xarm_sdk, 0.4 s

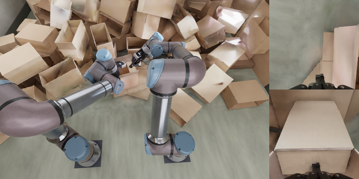R 606 -19 252, -17 65 -74, -97 -26 1, 0. L 444 65 267, 5 -20 -98, 97 26 0, 0. Camera -133 -23 1119, 52 -1 -86, -5 -100 -1
right.set_servo_cartesian([606.2, -19.0, 252.3, 179.6, 41.9, -75.5])
right.set_gripper_position(0)
left.set_servo_cartesian([443.6, 65.2, 267.5, -179.9, 12.1, 105.0])
left.set_gripper_position(4)

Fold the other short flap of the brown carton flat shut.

right.set_servo_cartesian([604.8, -16.5, 246.2, 179.4, 41.9, -75.6])
right.set_gripper_position(3)
left.set_servo_cartesian([443.6, 65.2, 267.4, -180.0, 12.1, 105.0])
left.set_gripper_position(0)
